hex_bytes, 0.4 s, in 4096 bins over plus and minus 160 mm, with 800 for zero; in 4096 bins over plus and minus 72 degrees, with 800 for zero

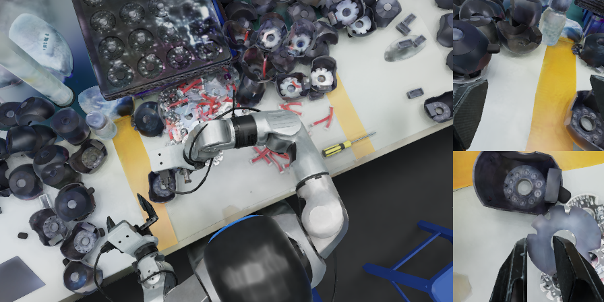R -107 874 111, -35 92 -16, -21 9 97, 19. L -232 853 14, -51 34 79, 80 -15 58, 81. Camera 958, 0 99 17, 100 0 0

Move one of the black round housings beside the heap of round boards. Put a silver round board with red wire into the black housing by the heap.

8846E481383680C789DA979235B5E89BB8627E6000
